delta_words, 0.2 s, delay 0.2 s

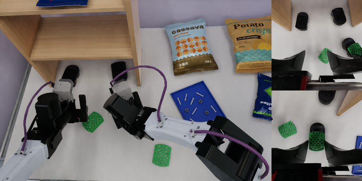R -95 802 321, -28 72 63, 91 -1 41, 60. L -290 769 340, 6 59 81, 100 1 -8, 83. Camera 852, -7 88 46, 100 8 0

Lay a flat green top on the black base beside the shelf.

R left 4 down 9 away 11 tipnear 1 ccw 1 close 41 L right 0 open 1
